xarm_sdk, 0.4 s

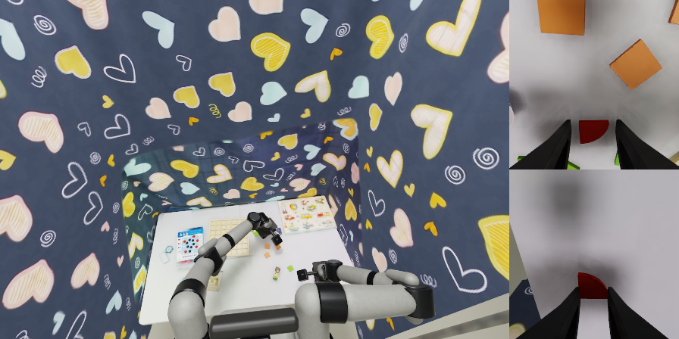R 233 -306 38, 0 0 -100, 100 1 0, 23. L 488 -90 12, 0 1 -100, -51 86 0, 37. Camera -87 -1 1164, 67 -4 -74, -8 -100 -1
right.set_servo_cartesian([233.5, -305.7, 37.7, 179.9, 0.2, 90.3])
right.set_gripper_position(216)
left.set_servo_cartesian([487.5, -90.2, 11.9, 179.8, 0.4, -149.5])
left.set_gripper_position(353)

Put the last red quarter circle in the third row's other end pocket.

right.set_servo_cartesian([233.5, -305.9, 37.7, 179.9, 0.3, 90.3])
right.set_gripper_position(175)
left.set_servo_cartesian([487.6, -91.3, 11.9, 180.0, 0.4, -149.9])
left.set_gripper_position(238)
